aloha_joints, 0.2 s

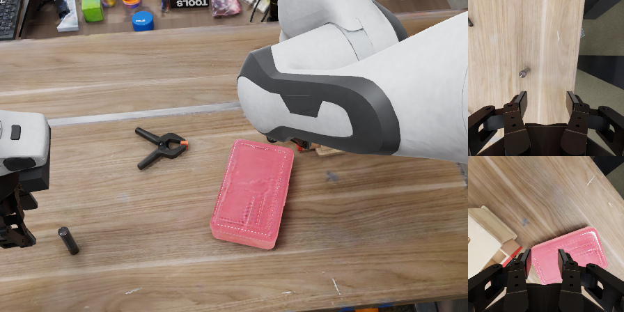R joints -7 -5 17 -134 -8 132 103, 499 -178 238, 7 -12 -99, -73 67 -13, 35. L joints 0 -22 1 -152 -3 130 46, 392 251 234, 0 -5 -100, -100 -5 0, 50. Camera 12 3 883, 57 -7 -82, -12 -99 0
[0.007, -0.391, 0.020, -2.654, -0.060, 2.265, 0.796, 0.59, -0.117, -0.087, 0.301, -2.347, -0.142, 2.310, 1.802, 0.41]

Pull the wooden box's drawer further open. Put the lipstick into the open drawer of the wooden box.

[-0.011, -0.270, 0.043, -2.609, -0.117, 2.329, 0.844, 0.59, -0.110, 0.109, 0.322, -2.180, -0.256, 2.296, 2.068, 0.41]
